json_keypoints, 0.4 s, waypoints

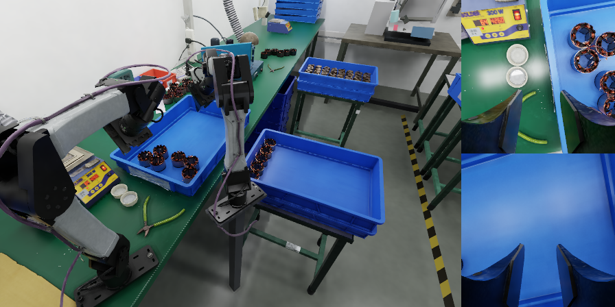R 406 -328 310, 64 15 -75, 20 -98 -3, 38. L 242 26 370, 69 21 -69, 29 -96 0, 44. Camera -377 124 815, 59 -47 -65, -62 -79 0
{"right": {"points": [329.0, -346.6, 399.4, 400.6, -300.0, 310.3, 412.1, -356.7, 308.7]}, "left": {"points": [158.2, 0.6, 452.5, 250.9, -4.6, 369.9, 232.1, 57.1, 370.1]}}

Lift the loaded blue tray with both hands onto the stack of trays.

{"right": {"points": [392.0, -450.5, 397.3, 471.0, -386.4, 327.3, 493.2, -440.6, 327.1]}, "left": {"points": [150.1, -58.9, 377.3, 252.7, -45.1, 308.7, 225.3, 12.4, 308.9]}}
